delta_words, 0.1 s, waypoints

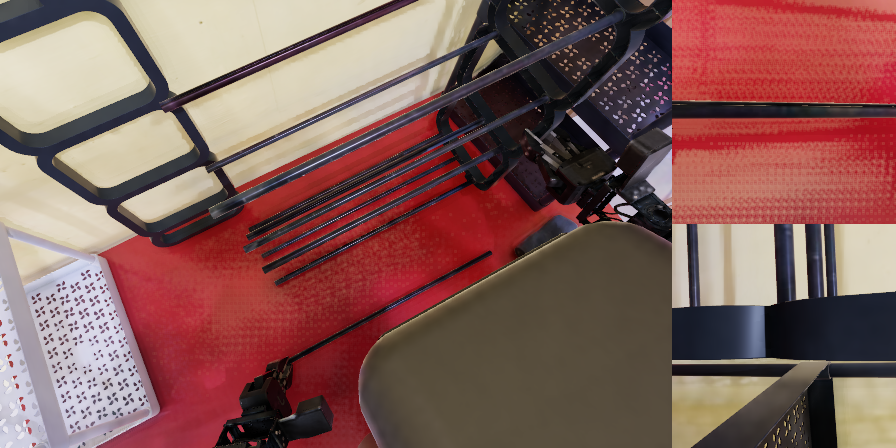R 331 593 325, -46 25 85, 89 4 46, 23. L -104 817 -50, 16 80 58, 38 49 -78, 10. Camera 848, 0 96 28, 100 0 0

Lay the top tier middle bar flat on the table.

R left 1 tipaway 0 close 23 L left 1 down 8 near 2 tipnear 2 close 10
